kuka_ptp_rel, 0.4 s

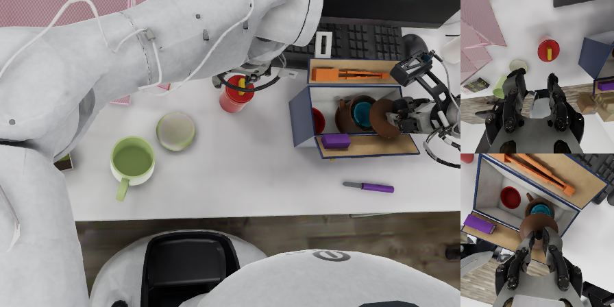R joints 33 -8 -43 -116 -5 4 52, 384 -332 151, 32 19 -93, 50 -87 0, 15. L joints 0 -78 1 -76 -7 54 -73, 441 3 169, 5 -4 -100, -15 -99 3, 40. Camera 151 189 851, 20 -24 -95, -4 -97 24

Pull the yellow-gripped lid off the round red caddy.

R: PTP_REL {A1 -0.06, A2 0.10, A3 0.05, A4 -0.05, A5 -0.07, A6 0.00, A7 0.04}
R: GRIP(0.0)
L: PTP_REL {A1 0.64, A2 -6.21, A3 0.62, A4 8.83, A5 -0.59, A6 0.28, A7 -0.47}
L: GRIP(39.2)
